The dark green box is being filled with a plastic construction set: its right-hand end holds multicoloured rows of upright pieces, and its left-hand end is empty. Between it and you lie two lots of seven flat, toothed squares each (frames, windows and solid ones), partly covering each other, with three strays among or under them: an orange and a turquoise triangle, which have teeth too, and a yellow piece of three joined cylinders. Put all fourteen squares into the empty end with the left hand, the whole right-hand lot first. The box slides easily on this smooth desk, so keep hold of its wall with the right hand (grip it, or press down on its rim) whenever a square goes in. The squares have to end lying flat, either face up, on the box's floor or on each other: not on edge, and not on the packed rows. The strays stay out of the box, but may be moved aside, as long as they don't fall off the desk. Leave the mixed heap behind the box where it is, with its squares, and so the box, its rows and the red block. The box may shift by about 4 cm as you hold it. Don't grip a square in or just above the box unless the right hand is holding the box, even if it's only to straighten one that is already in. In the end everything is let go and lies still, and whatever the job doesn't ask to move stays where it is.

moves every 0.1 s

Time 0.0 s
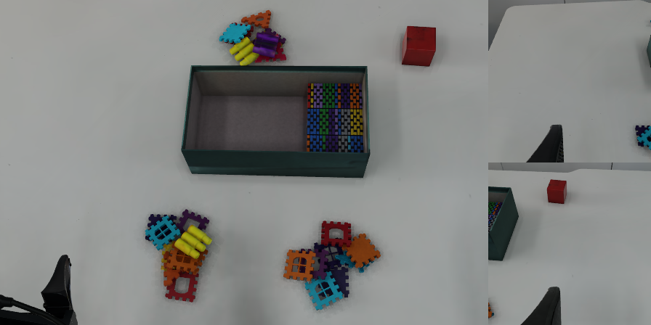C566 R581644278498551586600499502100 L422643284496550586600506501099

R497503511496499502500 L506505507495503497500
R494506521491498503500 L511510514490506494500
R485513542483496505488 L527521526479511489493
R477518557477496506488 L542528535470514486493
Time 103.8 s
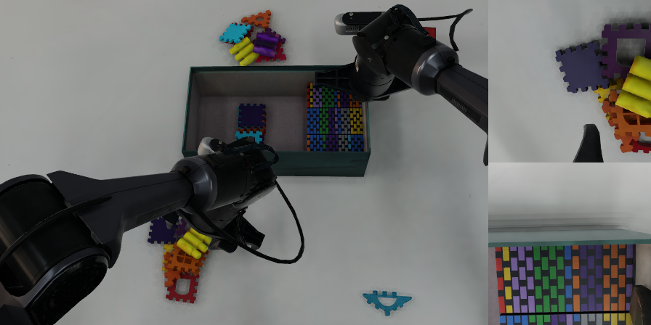C566 R530697363502597523600499494002 L461695307457590498583539460061

L503507500505464495500
L504507500506464495500
L505508502506464495500
L505508502506464495500
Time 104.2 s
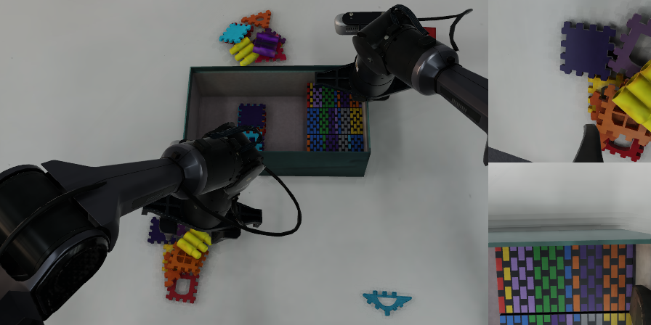C566 R530697363502597523600499494002 L460697307464592486593537502061

L505508502506464495500
L505508502506464495500
L504509501506464495500
L503509499505464495500
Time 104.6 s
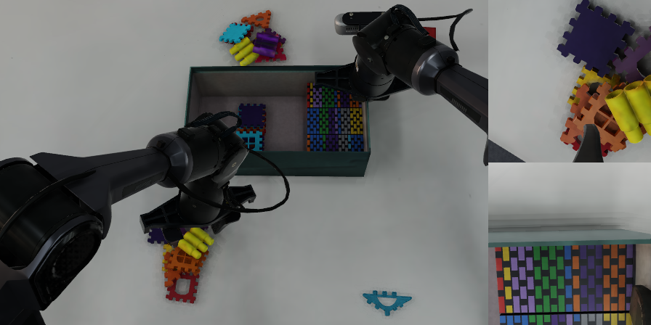C566 R530697363502597523600499494002 L460700307474595481586532540061

L502508499505465495500
L503506499506465495500
L503509500505471496500
L503511500505477496500
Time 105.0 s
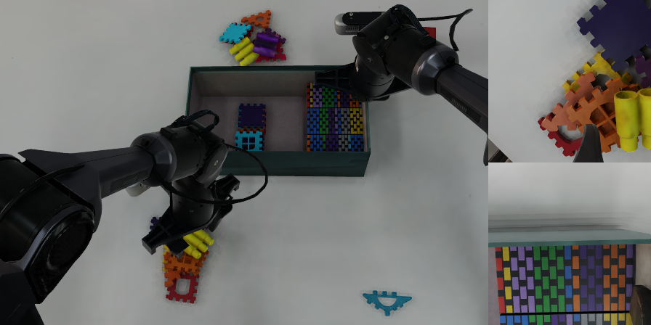C566 R530697363502597523600499494002 L460703306483596478569528567061

L503512500504487496500
L502513499502493497500
L502511499501497498500
L502509499
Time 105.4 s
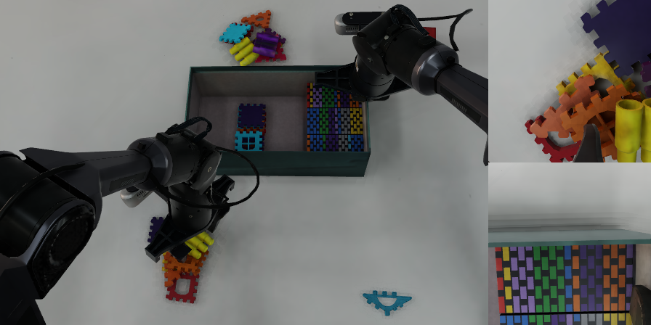C566 R530697363502597523600499494002 L460707306487597479563524574061

L502507499
L502506499
L502504499
L502502499
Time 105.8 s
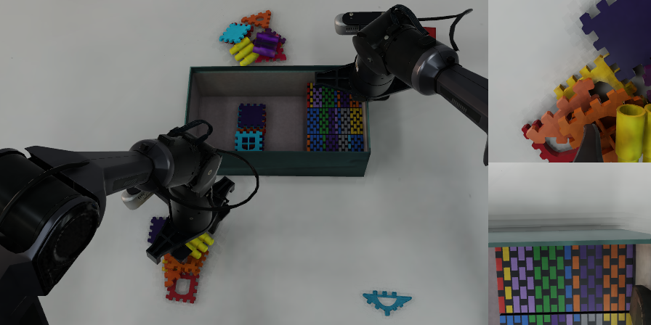C566 R530697363502597523600499494002 L460708306487597479563524574061

L502501499500499499473
L502501499500499499473
L502501500500499499484
L501501500500499499491
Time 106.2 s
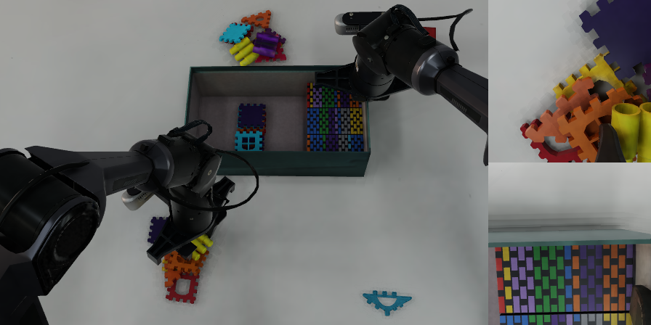C566 R530697363502597523600499494002 L460709306488597479562524575043

L501501500500499499491
L501501500500500500492
L501490500
L500479499
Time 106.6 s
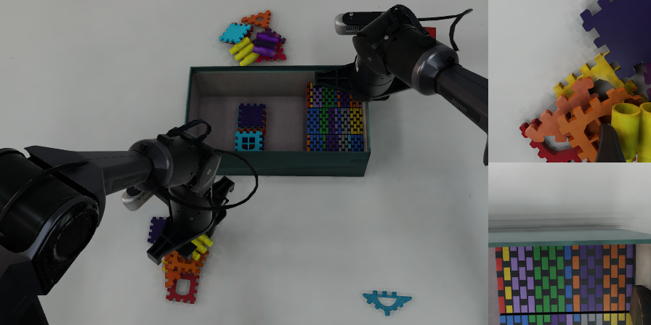C566 R530697363502597523600499494002 L460709306488597479562524575043

L500475500
L500474500
L502481502
L502487503
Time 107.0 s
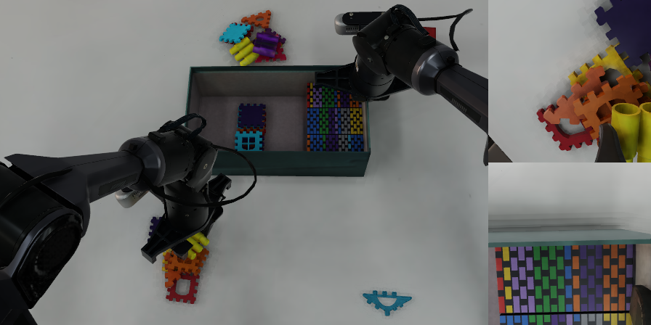C566 R530697363502597523600499494002 L459703305488597478561525575043

L503491503
L503492503
L503492503
L503492503
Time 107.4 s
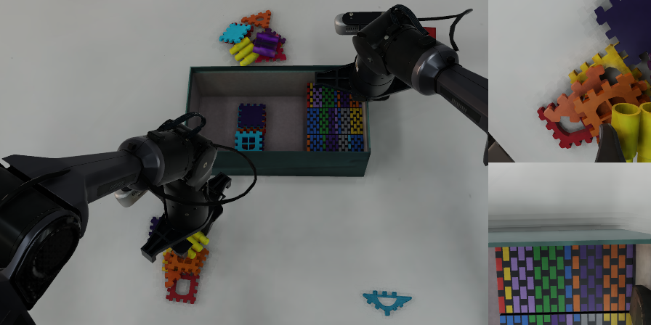C566 R530697363502597523600499494002 L459702305488597478561525575043

L502494503
L501496502
hold
hold
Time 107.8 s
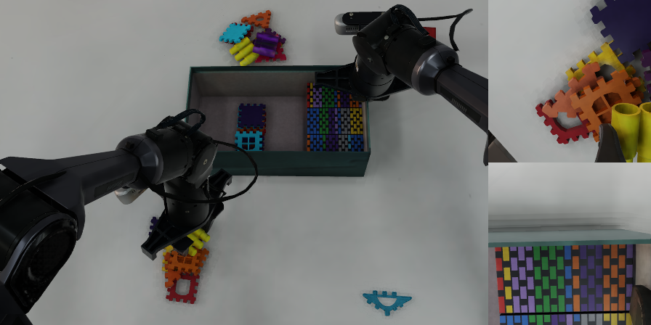C566 R530697363502597523600499494002 L460701306488597479561524575043

hold
hold
L511500497503505497490
L523500493507510495490
L539501487511517491490
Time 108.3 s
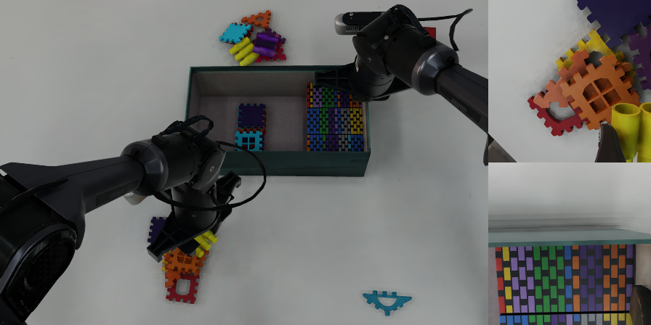C566 R530697363502597523600499494002 L464700304490598484567519572043

L548503482514521488490
L542509485513518489490
L533514489511514491490
L518524495506507495490
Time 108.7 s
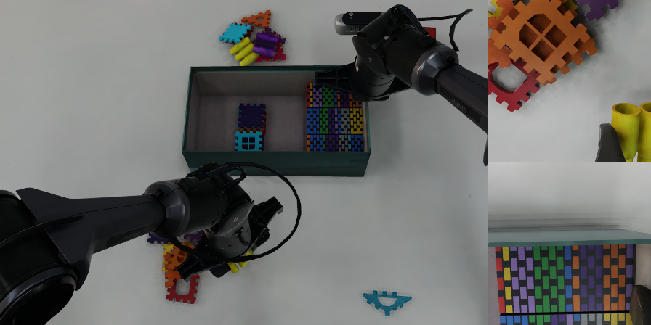C566 R530697363502597523600499494002 L478702299500600497581502559043

L508533499503504498490
L500533499
L498528499
L497519498
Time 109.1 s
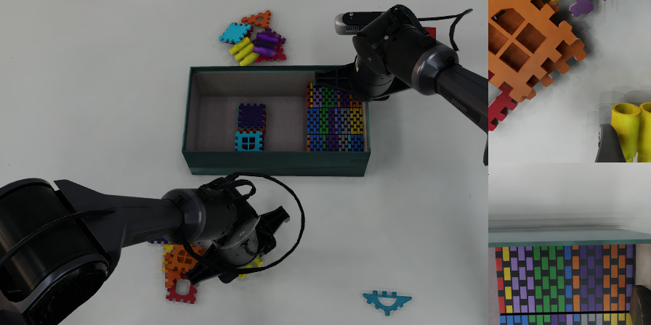C566 R530697363502597523600499494002 L479710299501600498582500557043

L497513498
L496510498500501501515
L496508498500501501515
L495507497500501501511
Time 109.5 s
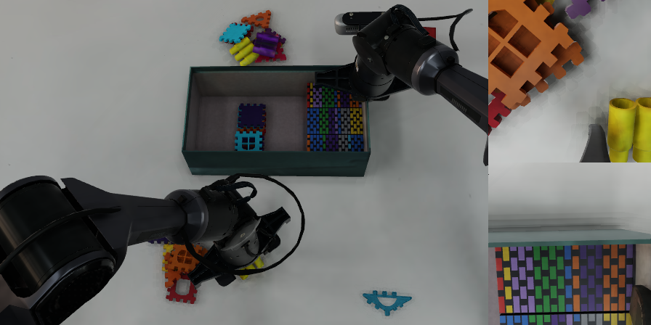C566 R530697363502597523600499494002 L480711299502600499582499557056

L495507497
L495507497
L497506498
L498504499
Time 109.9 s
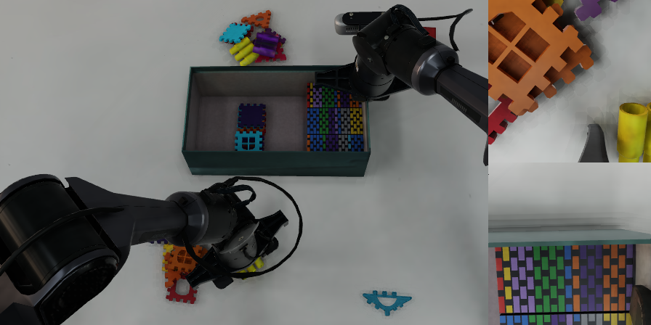C566 R530697363502597523600499494002 L479712299501600499582500557057

hold
hold
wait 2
L500487500
L499475500
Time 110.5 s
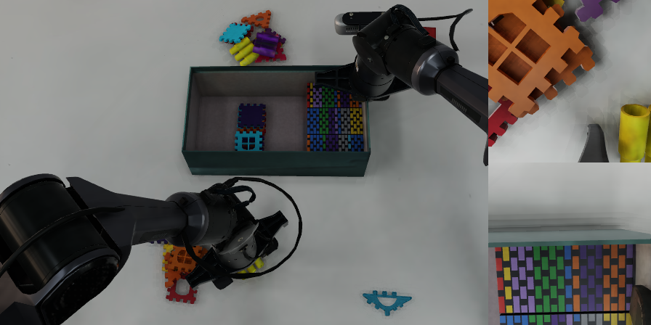C566 R530697363502597523600499494002 L478712299501600499582500557057

L496465503500504500500
L492460506500509501500
L489466510500519502500
L487474512500527503500
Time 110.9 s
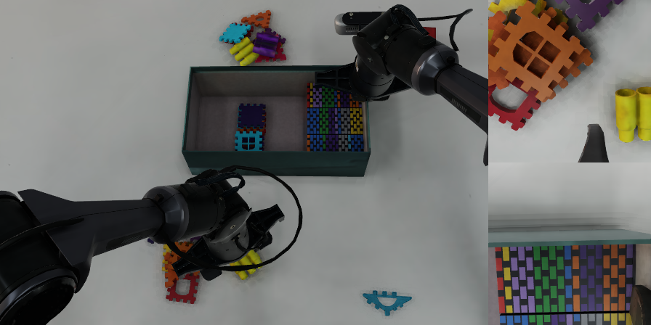C566 R530697363502597523600499494002 L476703299499600498587502549057

L483478515500535504500
L479479518501541504500
L477479521501543504500
L477479521501543504500
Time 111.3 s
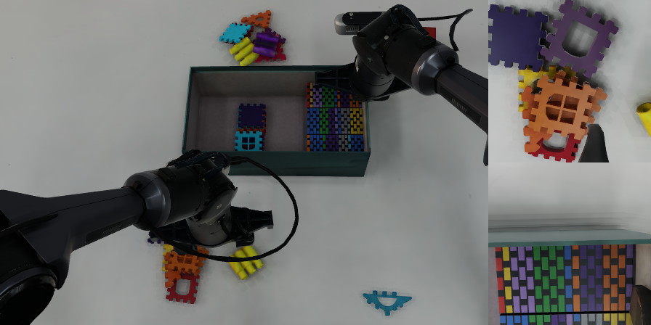C566 R530697363502597523600499494002 L470698304493600499599507510057

L481482519501539504505
L485485516501535504505
L483491517501525503500
L479496519501517501500
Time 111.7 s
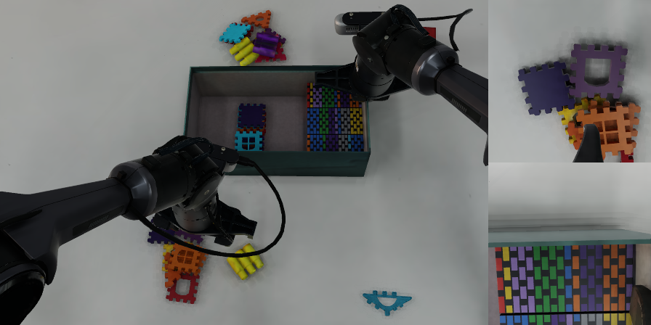C566 R530697363502597523600499494002 L463696309488599501594511469061

L481500518502509500500
L486503515502505499500
L493502509
L497501505
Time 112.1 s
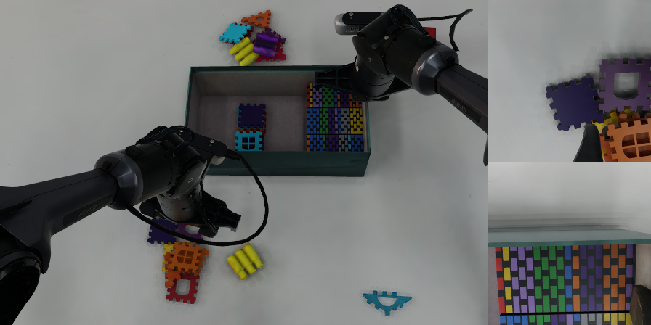C566 R530697363502597523600499494002 L458696313489599503593512464061

L498500503
L498500502
L499499502
L499499502
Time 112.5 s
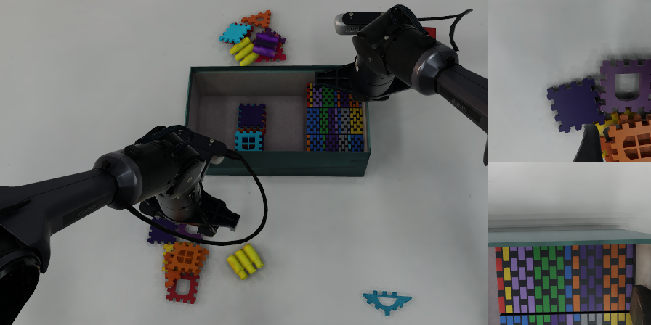C566 R530697363502597523600499494002 L458696313489599503592511464061

hold
hold
hold
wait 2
L501511501500500501500
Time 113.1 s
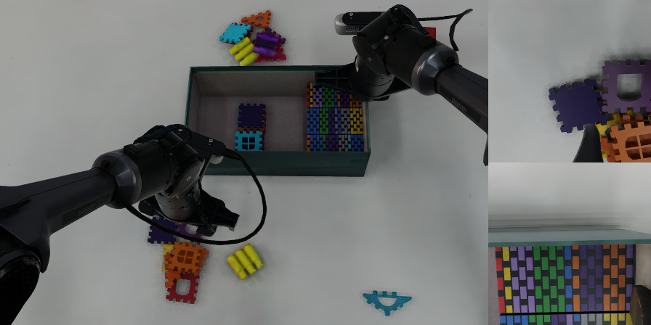C566 R530697363502597523600499494002 L458697313489599503592512463061

L501521502500500502500
L501532503
L500537502500500503500
L499530501
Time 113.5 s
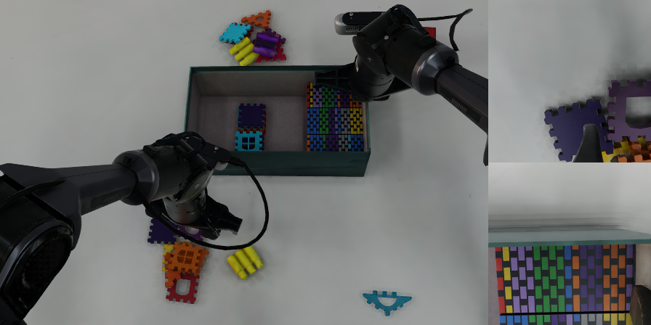C566 R530697363502597523600499494002 L458705314487599502592513463061

L499522500
L500513499
L500509498
L500507498
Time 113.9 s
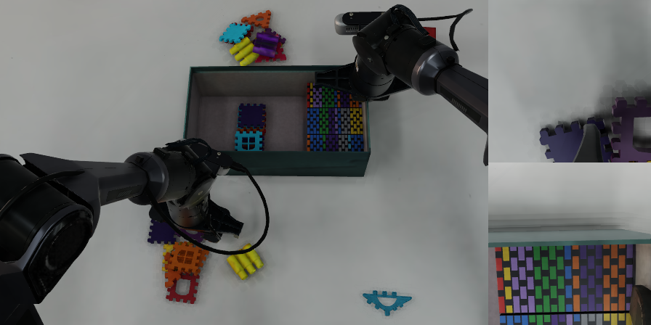C566 R530697363502597523600499494002 L458710315485599503592515462061

L499506498
L499504498
L499502497
L499502497
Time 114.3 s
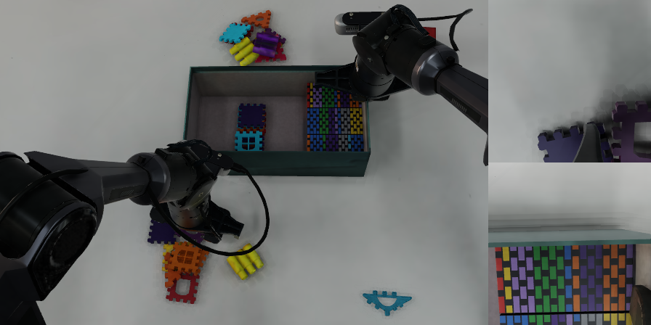C566 R530697363502597523600499494002 L458712315486599503591515462061

L499502497
L500501498
hold
hold
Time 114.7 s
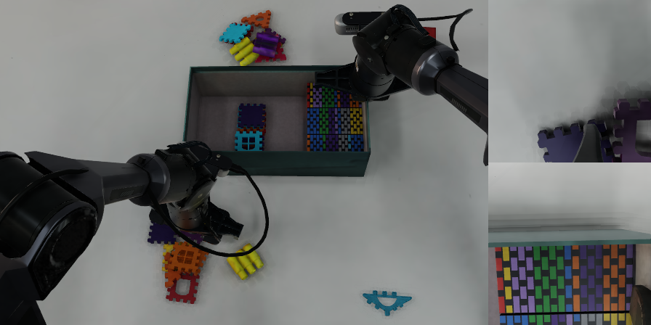C566 R530697363502597523600499494002 L457712315485599503592515463061

hold
L500500499500500500473
L500500499500500500473
L500500500500500500485
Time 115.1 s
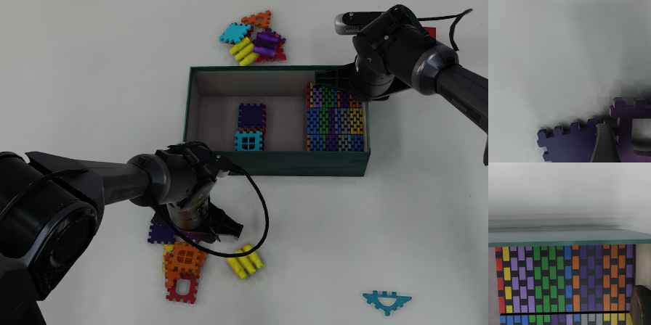C566 R530697363502597523600499494002 L457712314485599503592515463047

L500500500500500500489
L500500500500500500489
L500500500500500500489
L501491500
L501482499
L505470503500497498490
L508460507500494497490
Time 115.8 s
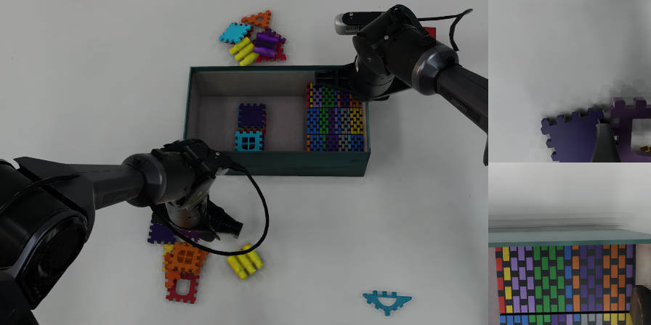C566 R530697363502597523600499494002 L458708314485599503592515464047

L510464510500493496490
L509471510500493496490
L505482507500496497490
L503488505500497498490
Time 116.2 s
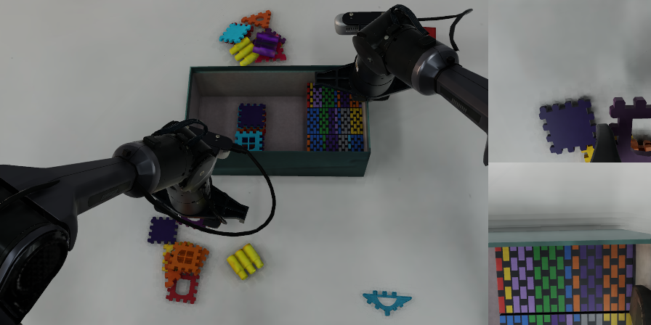C566 R530697363502597523600499494002 L460701316488599501594512469047

L501491504
L501492504
L501492504
L501492505
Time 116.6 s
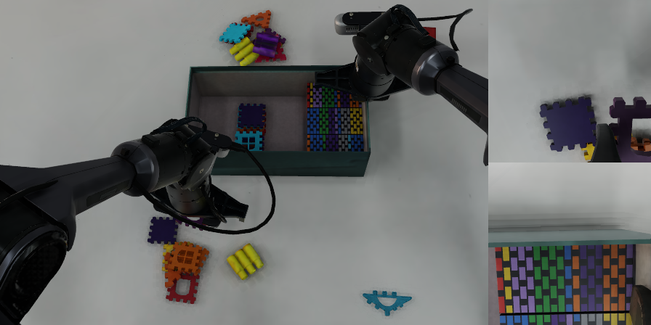C566 R530697363502597523600499494002 L460700316488599501595512470047

L501494504
L501496502
hold
hold
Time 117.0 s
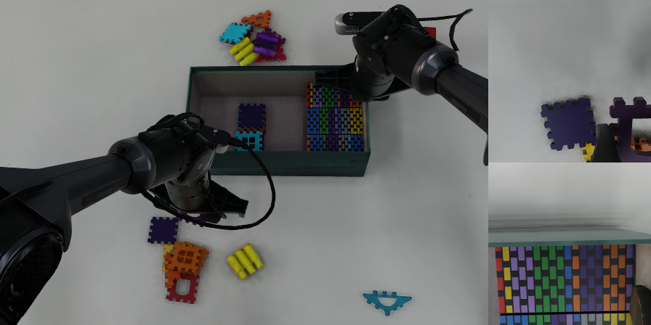C566 R530697363502597523600499494002 L461699317489599501595511471047

hold
hold
L503489506
L505477511501499499490
L512465528501497498490
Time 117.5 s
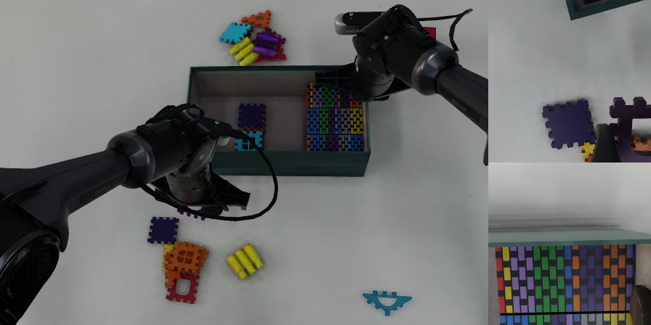C566 R530697363502597523600499494002 L462694320490599502595511471047

L518459542501494497490
L526470559501491496490
L530486567500489496490
L530500569501489495490
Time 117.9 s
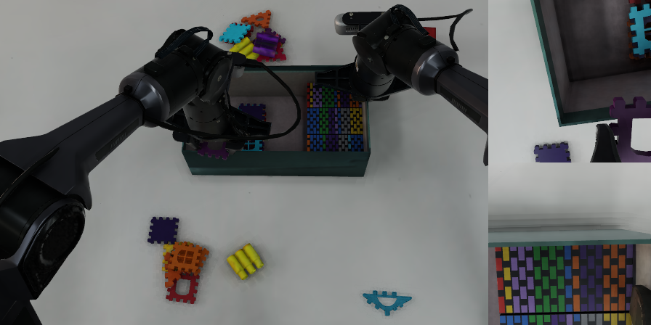C566 R530697363502597523600499494002 L472683340495600506598506480047

L530505568502489494490
L526510559503490494490
L522514549503491495490
L514532530499493498490
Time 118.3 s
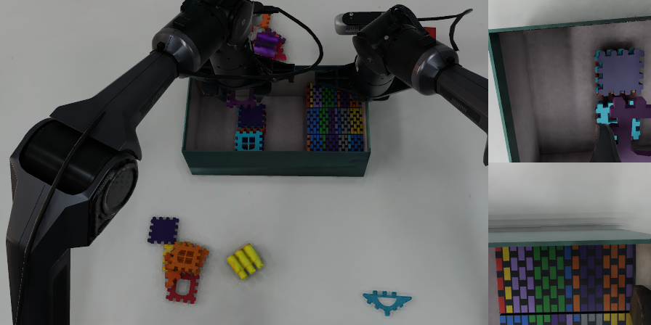C566 R530697363502597523600499494002 L481685360502599510600499490047

L507548516494496502490
L503556506494498503490
L500555501495499502490
L500542501
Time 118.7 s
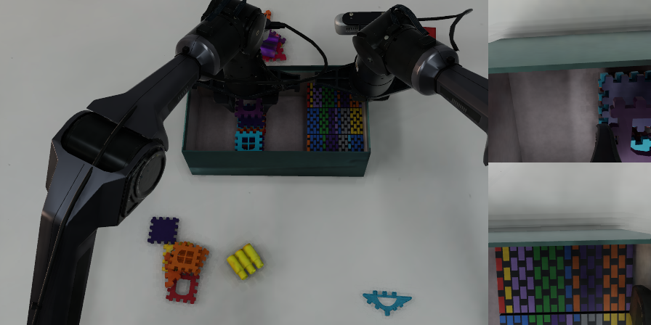C566 R530697363502597523600499494002 L482700362499600504600502492047

L500531502
L500521501
L500516499
L499512499500499500514
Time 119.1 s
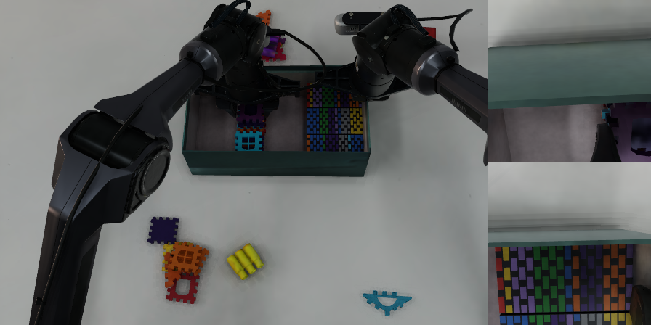C566 R530697363502597523600499494002 L483704362499600504600501492048

L499511498499499501511
L499510498499499501507
L499509498
L499509499
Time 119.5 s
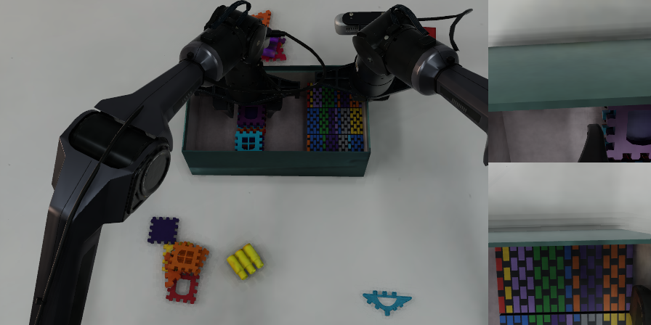C566 R530697363502597523600499494002 L483705362499600504600501492057

L499509499
L499507499
L499504500
hold
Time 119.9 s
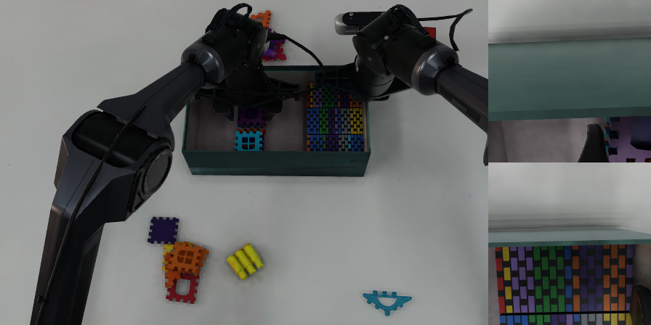C566 R530697363502597523600499494002 L482707362499600503600501493057

hold
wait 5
L500486500
L500472499499500499500
L499452498502500497500
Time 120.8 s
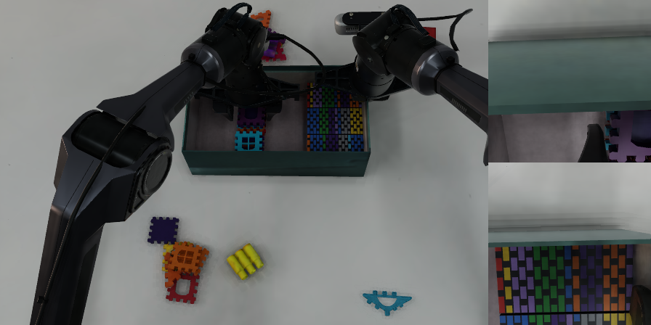C566 R530697363502597523600499494002 L482706362498600503600502493057

L498433497505500495500
L489440484503501496500
L478457467498501499500
L463480445494501502500
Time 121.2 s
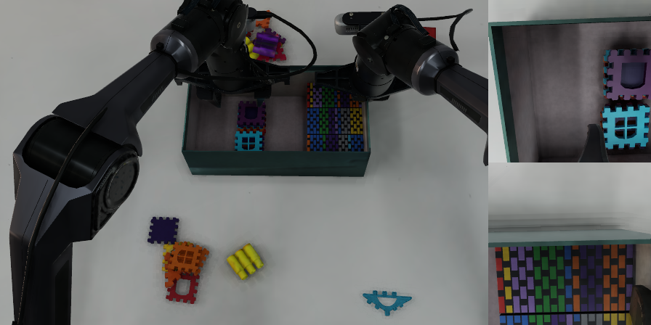C566 R530697363502597523600499494002 L477688356501600505600499494057

L454492432493501503500
L449497426496501501504
L449496429
L452501434503502499500
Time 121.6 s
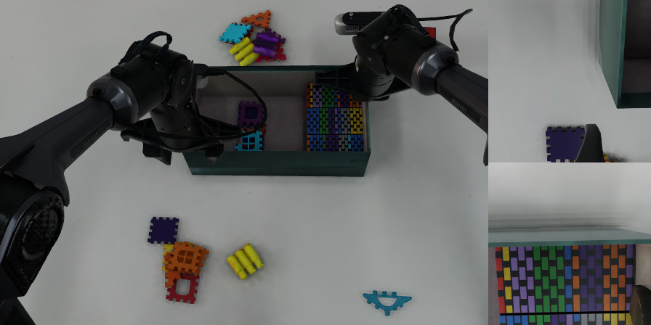C566 R530697363502597523600499494002 L461688334497600498600503494060

L455505438504502498500
L466516453504502498500
L475525466504501499500
L488524484503501499500
